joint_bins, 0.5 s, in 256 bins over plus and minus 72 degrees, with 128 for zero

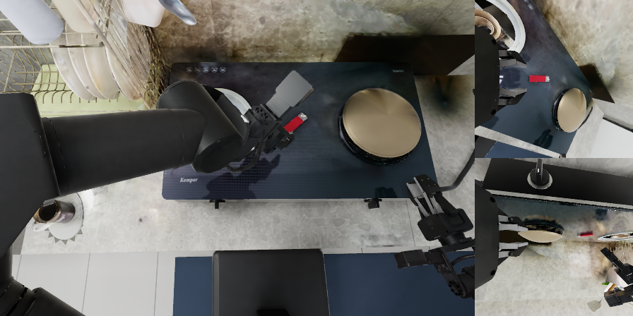R joints 154 -80 -90 -162 18 56 -39, 309 -267 233, 95 19 -23, 23 5 97, 27. L joints 44 145 38 -121 122 17 12, 445 53 255, 38 -45 -81, -76 -65 0, 50. Camera 210 158 826, 28 -1 -96, -2 -100 0

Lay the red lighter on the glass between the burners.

done
